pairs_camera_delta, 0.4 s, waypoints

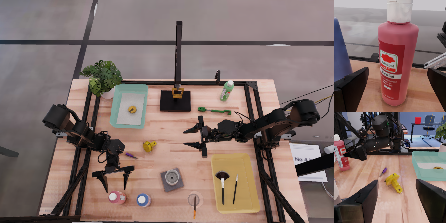R 82 119 900, -98 11 16, -3 -91 42, 45. L -223 335 882, 16 97 -20, -99 15 -6, 73. Camera 1025, -1 -43 -90

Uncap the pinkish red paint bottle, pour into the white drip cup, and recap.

R: position x=+0 y=+0 z=+0 grip=+1 | L: position x=+2 y=+10 z=-3 rotation rx=+0.0 ry=+0.4 rz=-0.2 grip=-1
